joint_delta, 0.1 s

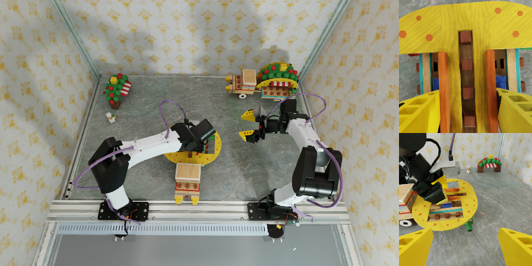R joints -8 87 57 -44 -75 -72, 298 -180 198, 19 95 -26, 98 -20 -2, 74. L joints -52 99 74 -48 -22 -48, 265 32 111, 47 0 -88, -6 -100 -3, 56. Camera -165 3 954, 49 -1 -87, 0 -100 1

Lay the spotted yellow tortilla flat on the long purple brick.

R500500500500500500499 L500523502498502499459
